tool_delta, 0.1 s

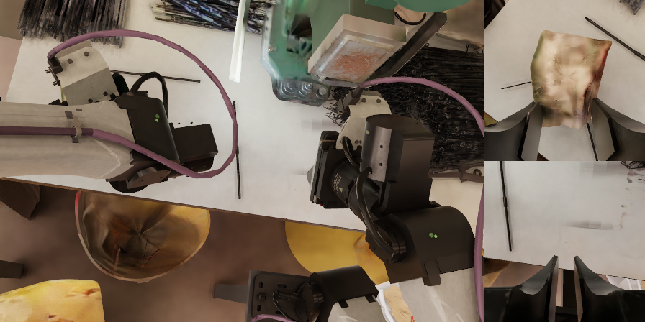R 269 595 156, -2 80 60, 100 -1 5, 17. L -59 641 224, -37 66 65, 84 -6 54, 52. Camera 703, 23 94 26, 97 -24 0

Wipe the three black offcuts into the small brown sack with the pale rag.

R500500500500500500501 L524465517514499499460
